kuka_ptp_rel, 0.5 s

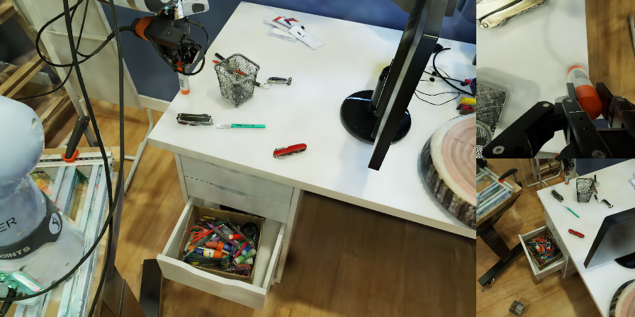R joints 75 32 -8 -118 6 150 4, 232 537 91, 1 -1 -100, -86 50 -2, 27. Camera 336 -319 749, 4 62 -78, 100 -6 0

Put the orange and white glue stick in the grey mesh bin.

PTP_REL {A1 1.56, A2 -12.08, A3 -3.77, A4 0.56, A5 -3.10, A6 -13.59, A7 7.43}
GRIP(0.2)
